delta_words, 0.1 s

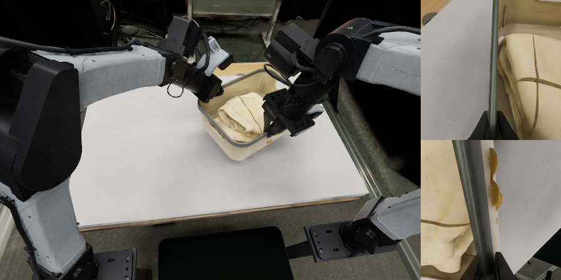R 166 417 292, -18 98 4, 50 13 -86, 10. L 49 438 442, 64 67 37, 59 -13 -80, 7. Camera 563, 5 84 53, 100 -6 0

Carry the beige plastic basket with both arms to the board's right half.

R right 20 down 19 away 1 tipnear 2 cw 1 tipright 4 close 6 L right 34 away 10 tipaway 4 cw 7 tipleft 2 close 7
